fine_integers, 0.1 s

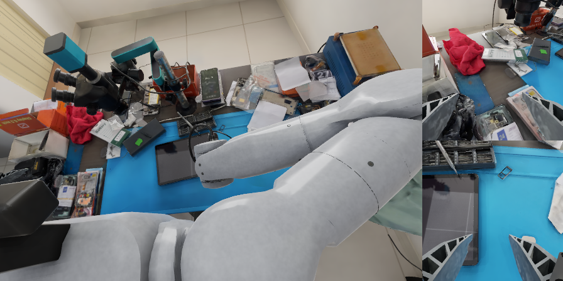R 256 -147 64, 38 2 -92, 5 -100 0, 45. L 250 500 148, 70 -40 -59, -49 -87 1, 83. Camera 41 -209 709, 39 12 -91, -10 -98 -17
25618,-14699,6427,-30660,-762,-6113,4504,24987,50002,14757,25289,-6476,12706,8260

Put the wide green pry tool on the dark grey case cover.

23034,-19530,5011,-30914,1304,-5989,4647,24987,50002,14757,25289,-6476,12705,8260
